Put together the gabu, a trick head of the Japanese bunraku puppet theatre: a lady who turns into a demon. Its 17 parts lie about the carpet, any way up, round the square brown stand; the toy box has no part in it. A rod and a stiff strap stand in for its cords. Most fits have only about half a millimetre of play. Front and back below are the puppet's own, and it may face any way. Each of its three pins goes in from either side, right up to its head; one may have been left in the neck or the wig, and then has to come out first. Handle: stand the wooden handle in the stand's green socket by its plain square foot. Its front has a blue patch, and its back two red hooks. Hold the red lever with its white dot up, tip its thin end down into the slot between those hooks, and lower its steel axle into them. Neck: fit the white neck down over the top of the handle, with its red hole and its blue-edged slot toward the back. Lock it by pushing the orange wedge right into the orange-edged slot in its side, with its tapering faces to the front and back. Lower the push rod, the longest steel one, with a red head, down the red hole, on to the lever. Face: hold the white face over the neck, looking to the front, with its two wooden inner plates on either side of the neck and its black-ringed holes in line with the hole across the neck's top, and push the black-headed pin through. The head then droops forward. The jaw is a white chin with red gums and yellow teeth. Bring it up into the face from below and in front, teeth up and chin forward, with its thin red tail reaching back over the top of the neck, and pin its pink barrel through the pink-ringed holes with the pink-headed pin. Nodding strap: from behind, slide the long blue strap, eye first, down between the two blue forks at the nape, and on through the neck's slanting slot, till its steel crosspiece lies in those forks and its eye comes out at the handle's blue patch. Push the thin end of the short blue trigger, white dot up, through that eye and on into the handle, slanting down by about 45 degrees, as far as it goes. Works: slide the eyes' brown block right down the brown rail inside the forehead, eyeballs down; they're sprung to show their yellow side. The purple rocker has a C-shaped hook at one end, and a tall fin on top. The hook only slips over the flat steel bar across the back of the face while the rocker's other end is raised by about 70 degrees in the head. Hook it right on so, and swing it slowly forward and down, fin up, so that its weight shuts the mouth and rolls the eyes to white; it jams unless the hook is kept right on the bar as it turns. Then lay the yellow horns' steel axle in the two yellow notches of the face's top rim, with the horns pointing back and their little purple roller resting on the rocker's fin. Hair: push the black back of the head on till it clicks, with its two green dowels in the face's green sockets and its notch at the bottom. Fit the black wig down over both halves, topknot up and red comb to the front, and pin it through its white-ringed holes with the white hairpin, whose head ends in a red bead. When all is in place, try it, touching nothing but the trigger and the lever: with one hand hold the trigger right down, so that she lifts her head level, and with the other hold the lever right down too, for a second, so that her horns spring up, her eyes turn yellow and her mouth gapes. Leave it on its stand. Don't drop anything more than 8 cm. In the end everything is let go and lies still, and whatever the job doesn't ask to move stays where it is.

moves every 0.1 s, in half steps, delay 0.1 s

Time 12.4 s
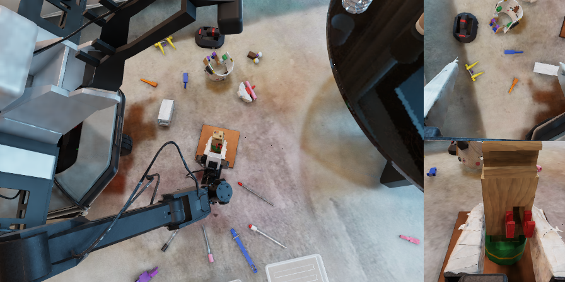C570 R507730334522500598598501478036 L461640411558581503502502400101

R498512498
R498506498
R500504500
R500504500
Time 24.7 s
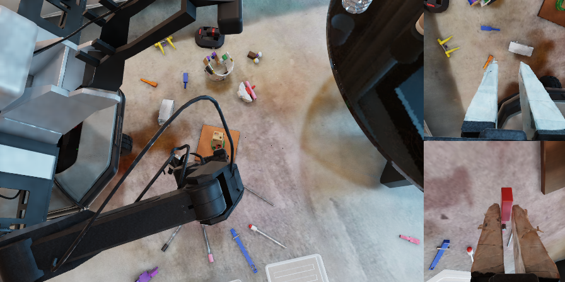C570 R499728299522596515547476585009 L475639405528595489511485402023

R504496504
R504498504
R502498502
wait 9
R496492512508498502493 L502500500
R492486526516496502493
R483470548530490504493 L530516484492500518500
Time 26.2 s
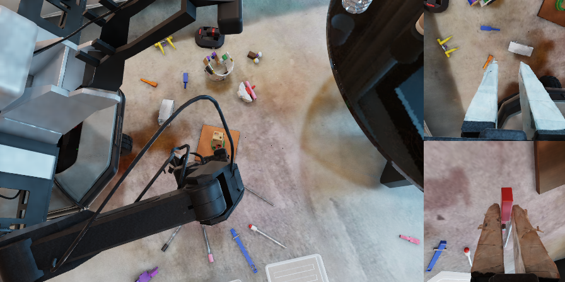C570 R499727302522595520546472584009 L475639405528595489511485402023

R473458568540486506493 L558530467484498538500
R465440584550482507493 L573554445483500558500
R461430596558478507493 L571570429483504566500
R457424596558478507493 L561584401483508568500
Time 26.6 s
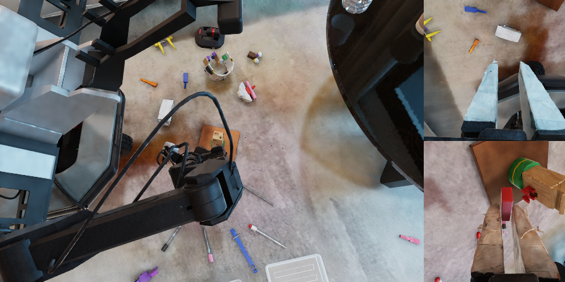C570 R494717316514585551538448576009 L485646397500598478518479404023

R457422594558480509493 L551588387487506568500
R457420594560480509493 L539586390487506562500
R459420592558480507493 L533586404489502556500
R463430578552480505493 L523582420493498550500
